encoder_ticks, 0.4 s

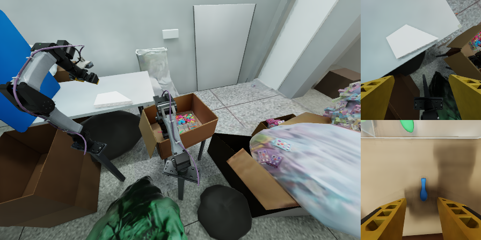R joints 37 137 68 -21 9 95, 303 -114 -144, 10 -12 -99, -85 -53 -2, 49. L joints 14 78 97 -83 5 12, 280 364 300, 45 2 -89, 2 -100 -1, 93. Camera -260 -366 715, 66 17 -74, 26 -97 1
2470,3605,2826,1810,2155,3131,49,2204,2940,3157,1107,2105,2180,93

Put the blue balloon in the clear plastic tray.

2471,3644,2853,1807,2157,3133,48,2204,2940,3157,1107,2105,2180,93
